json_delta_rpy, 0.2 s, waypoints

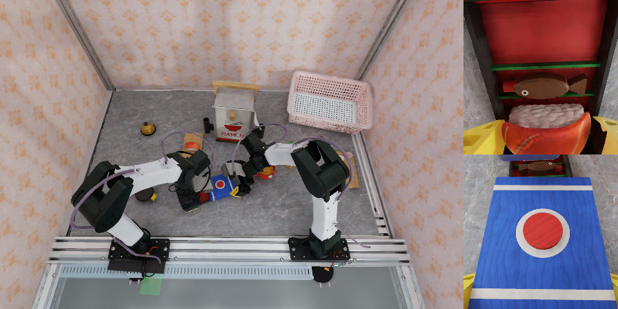R 240 2 27, -26 72 -64, 94 33 0, 78. L 180 155 28, -2 4 -100, -92 -39 0, 60. Camera -165 -1 939, 50 -1 -86, 0 -100 1

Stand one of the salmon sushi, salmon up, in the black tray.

{"right": {"position": {"x": 0.1, "y": 0.0, "z": 0.2}, "rotation": {"roll": -0.1, "pitch": -0.1, "yaw": 0.0}, "grip": 0.74}, "left": {"rotation": {"roll": 0.0, "pitch": 0.1, "yaw": -0.1}, "grip": 0.85}}
